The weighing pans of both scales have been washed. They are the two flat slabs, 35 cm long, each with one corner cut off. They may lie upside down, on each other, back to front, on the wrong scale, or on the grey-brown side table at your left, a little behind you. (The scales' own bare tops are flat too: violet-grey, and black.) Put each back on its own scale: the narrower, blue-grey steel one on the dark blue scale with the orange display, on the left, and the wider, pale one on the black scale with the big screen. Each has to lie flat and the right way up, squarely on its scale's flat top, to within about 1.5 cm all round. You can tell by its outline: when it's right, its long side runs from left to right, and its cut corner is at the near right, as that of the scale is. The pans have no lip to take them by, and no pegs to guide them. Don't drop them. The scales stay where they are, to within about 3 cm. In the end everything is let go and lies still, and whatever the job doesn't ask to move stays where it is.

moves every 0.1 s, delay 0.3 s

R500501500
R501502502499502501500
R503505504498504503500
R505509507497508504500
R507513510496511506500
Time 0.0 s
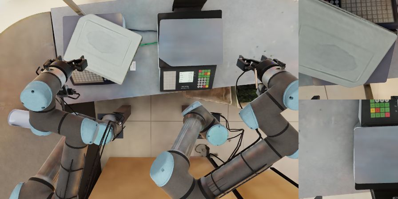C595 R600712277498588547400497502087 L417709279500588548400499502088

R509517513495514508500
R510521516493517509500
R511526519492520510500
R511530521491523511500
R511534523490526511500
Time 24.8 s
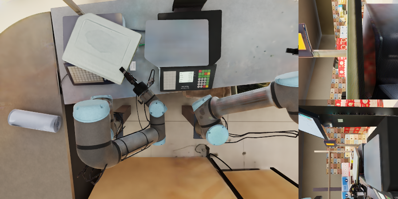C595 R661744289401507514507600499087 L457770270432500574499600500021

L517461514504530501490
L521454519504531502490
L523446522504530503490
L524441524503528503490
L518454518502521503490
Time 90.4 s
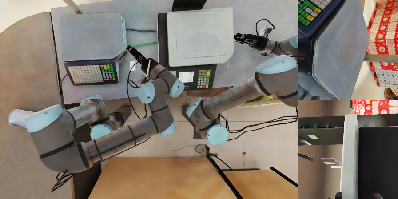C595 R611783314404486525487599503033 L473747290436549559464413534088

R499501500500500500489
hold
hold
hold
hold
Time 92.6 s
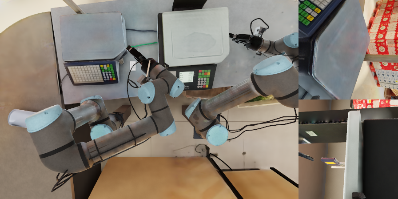C595 R602780314404486525486599503000 L473747290436549559464413534088

R485492500
R488493500
R492494500
R495494500
R501490500500500497500
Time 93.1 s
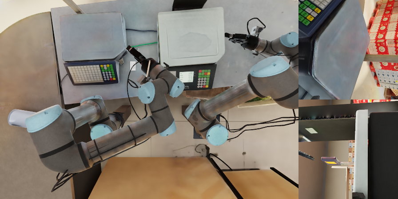C595 R596778314404486525486599503000 L473747290436549559464413534088

R506485500499500494500
R512477500497500489500
R518470501496500486500
R516475500497500488500
R512481500498500491500
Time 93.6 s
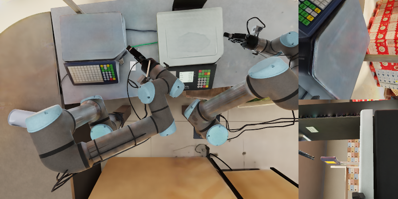C595 R595775314404488525488599503000 L473747290436549559464413534088

R507488500499500495500
R504493500
R502496500
R501498500
hold
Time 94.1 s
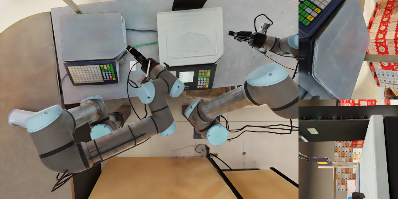C595 R599769314403499525498600500000 L473747290436549559464413534088

hold
hold
R505489500498500493540
R510477500497500487540
R515467500495500481540
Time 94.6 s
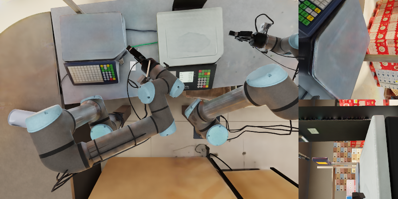C595 R599768314403499525499600500000 L473747290436549559464413534088

R518460500494500477540
R519456500493500475540
R520454500493500474540
R521453500493501473540
R521453500493501473540
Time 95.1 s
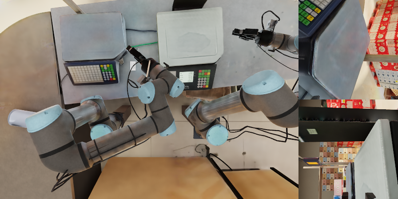C595 R603761314404514524513599496032 L473747290436549559464413534088

R516464500495501479540
R511476500496501486529
R505486501498500492514
R502494501499500496508
R500497501
